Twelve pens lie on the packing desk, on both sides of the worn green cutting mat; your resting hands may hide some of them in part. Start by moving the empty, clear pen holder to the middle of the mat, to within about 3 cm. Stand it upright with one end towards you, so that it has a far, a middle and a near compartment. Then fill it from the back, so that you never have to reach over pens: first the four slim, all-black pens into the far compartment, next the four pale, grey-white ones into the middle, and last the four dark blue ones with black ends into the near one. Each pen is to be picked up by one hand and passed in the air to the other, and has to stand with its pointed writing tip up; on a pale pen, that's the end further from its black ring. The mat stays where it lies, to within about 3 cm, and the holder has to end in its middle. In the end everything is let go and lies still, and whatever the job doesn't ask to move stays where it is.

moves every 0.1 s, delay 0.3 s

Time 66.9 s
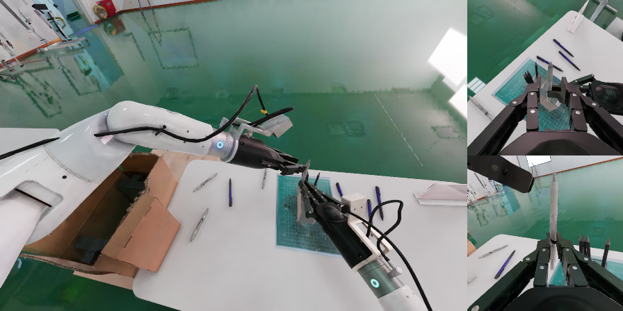C549 R538625328470512594594523527010e572599180 L537608332576562520540480410031e418550278

L512510501499500500489
L508507500499500500489
L504503500500500500472
L503502499500500500477
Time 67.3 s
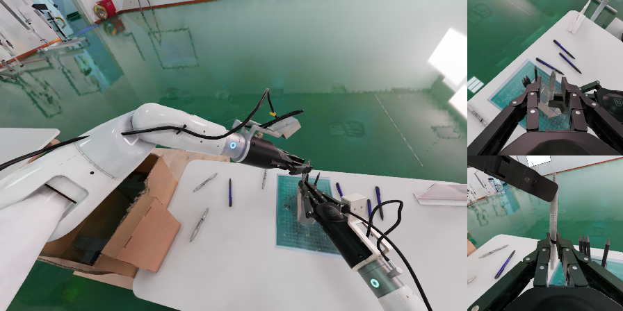C549 R538625328470512594594523527010e572599180 L543612334576562519540479411029e424552280

L501501499500500500489
L501501499500500500490
R500499500500500499523 L501501499500500500490
R500499500500500499523 L501501499500500500490
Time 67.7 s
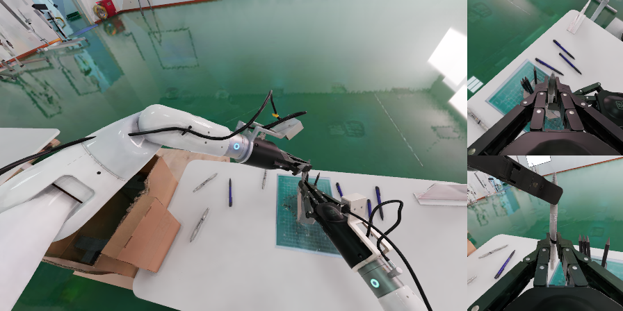C549 R538625328470512594594523527010e572599180 L545613334576562519540479411010e426553280

R502498492500499500518
R505497485501499501505
R512494478501498501500 L508503501502499499490
R516491474501497501500e519489481 L515505501505499498490
